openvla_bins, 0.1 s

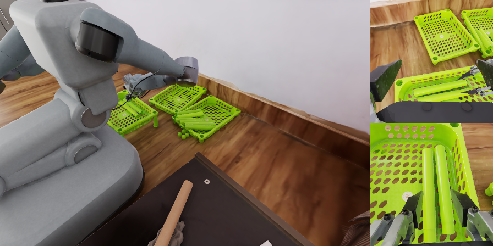R -379 -161 1237, -41 21 89, 71 -54 45, 41. L -448 -354 1147, 68 12 72, 56 55 -62, 101. Camera 866, 0 -75 -66

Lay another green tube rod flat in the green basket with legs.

129 125 129 128 129 132 105 128 128 128 128 128 128 255
